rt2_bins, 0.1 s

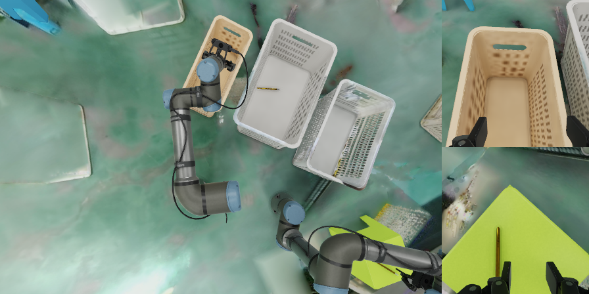R -133 -768 395, 3 8 -100, 94 -35 0, 42. L 695 263 398, 54 -14 -83, -24 -97 1, 87. Camera 258 250 1434, 3 -5 -100, 17 -98 6

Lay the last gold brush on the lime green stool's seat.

0 151 132 127 129 127 130 133 128 128 128 128 128 128 1
